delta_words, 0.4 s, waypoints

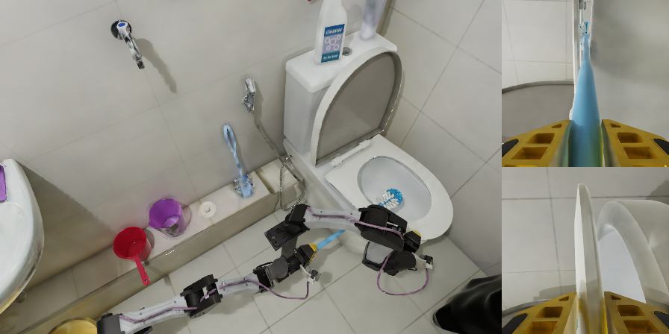R 570 1126 409, 73 8 68, -2 100 -9, 16. L 193 1166 374, 85 -1 53, 6 100 -6, 20. Camera 1368, -4 84 55, 100 5 0

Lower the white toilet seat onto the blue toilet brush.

R right 1 down 4 near 9 tipaway 1 cw 3 tipleft 1 close 8 L right 0 tipaway 0 close 20
